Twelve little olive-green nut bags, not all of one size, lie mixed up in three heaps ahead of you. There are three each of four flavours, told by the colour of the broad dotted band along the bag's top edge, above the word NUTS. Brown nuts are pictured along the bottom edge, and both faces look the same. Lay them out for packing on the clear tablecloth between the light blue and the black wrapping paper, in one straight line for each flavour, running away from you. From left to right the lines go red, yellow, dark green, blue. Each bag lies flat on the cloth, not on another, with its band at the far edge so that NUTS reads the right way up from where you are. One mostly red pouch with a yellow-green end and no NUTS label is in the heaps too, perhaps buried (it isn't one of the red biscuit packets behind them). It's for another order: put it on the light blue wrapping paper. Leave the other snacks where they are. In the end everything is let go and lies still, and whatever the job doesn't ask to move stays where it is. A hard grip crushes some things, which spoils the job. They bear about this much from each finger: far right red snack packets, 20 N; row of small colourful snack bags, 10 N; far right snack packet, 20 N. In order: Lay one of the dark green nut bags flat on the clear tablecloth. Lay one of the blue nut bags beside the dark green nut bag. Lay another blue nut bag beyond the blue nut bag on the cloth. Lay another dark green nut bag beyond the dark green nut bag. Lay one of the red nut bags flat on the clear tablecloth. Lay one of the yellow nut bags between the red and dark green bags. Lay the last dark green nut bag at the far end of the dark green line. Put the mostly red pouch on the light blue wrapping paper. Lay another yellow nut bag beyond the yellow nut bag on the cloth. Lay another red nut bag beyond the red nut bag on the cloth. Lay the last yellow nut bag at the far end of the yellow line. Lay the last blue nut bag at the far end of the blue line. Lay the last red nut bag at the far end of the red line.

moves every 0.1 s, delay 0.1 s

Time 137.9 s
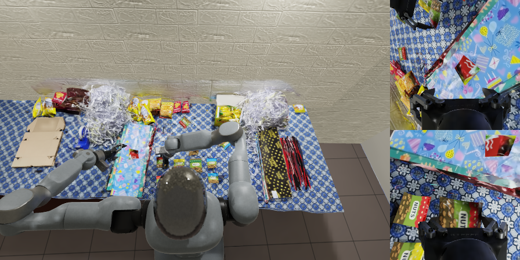C561 R442826366465594500484494599086e548712361 L387796376530580551436557449101e350677270

R496513498498502500500e488498500
R499512499499501500500
R500510500
R500506498
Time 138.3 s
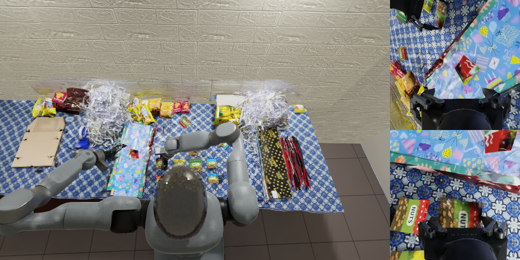C561 R440831366464593498488497599086e545714361 L387796376530580551436557449101e350677270

R500506499e493495501
R500507499e492495501
R501508500
R501507500
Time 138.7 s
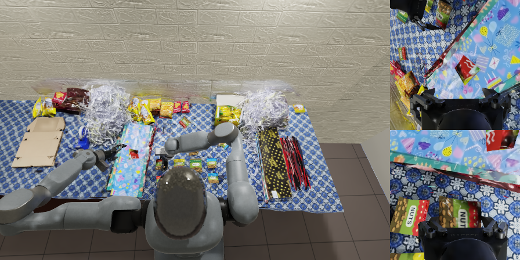C561 R440833366464593498488498599086e544714361 L387796376530580551436557449101e350677270

R501507499
R500506498500500499514
R500504498500500499513
R500502499500500500510
